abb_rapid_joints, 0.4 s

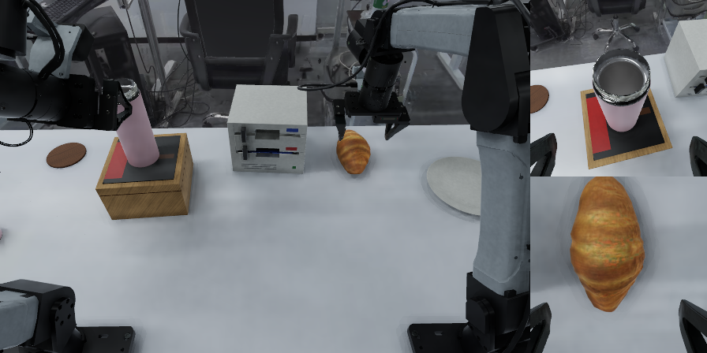R joints 14 120 101 -65 2 15, 416 -208 91, 11 0 -99, -2 -100 0, 98. L joints -10 50 59 -47 0 0, 269 263 270, 76 -13 -63, -17 -98 0, 98. Camera -178 0 563, 70 1 -71, 0 -100 -2
T_ROB_R: MoveAbsJ [14.3,120.0,100.9,-64.9,1.5,15.5], vmax, fine, tool0;
T_ROB_R: g_MoveTo 98.2;
T_ROB_L: MoveAbsJ [-10.1,50.1,58.5,-47.4,-0.1,0.2], vmax, fine, tool0;
T_ROB_L: g_MoveTo 98.2;

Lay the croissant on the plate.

T_ROB_R: MoveAbsJ [14.8,120.8,103.4,-64.8,2.5,16.8], vmax, fine, tool0;
T_ROB_L: MoveAbsJ [-10.1,50.1,58.4,-47.3,-0.2,0.2], vmax, fine, tool0;
